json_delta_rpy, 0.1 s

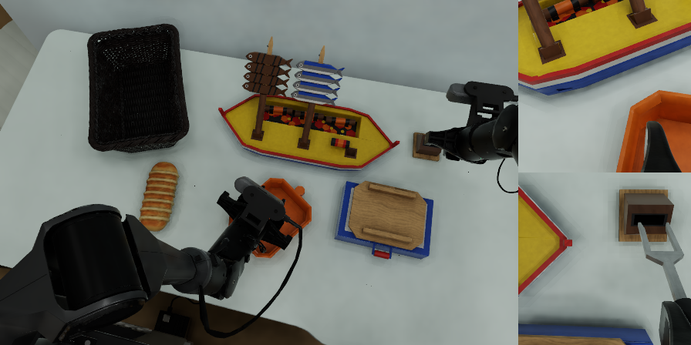R 497 -291 149, 29 1 -96, 5 -100 1, 13. L 347 17 94, 80 -23 -55, -35 -93 -12, 39. Camera 116 -16 823, 36 8 -93, 23 -97 0

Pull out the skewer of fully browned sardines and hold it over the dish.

{"right": {"position": {"x": -1.4, "y": 0.3, "z": 8.0}, "grip": 0.00}, "left": {"position": {"x": 12.5, "y": 4.9, "z": 0.8}, "rotation": {"roll": -0.8, "pitch": -1.6, "yaw": 1.9}, "grip": 0.40}}
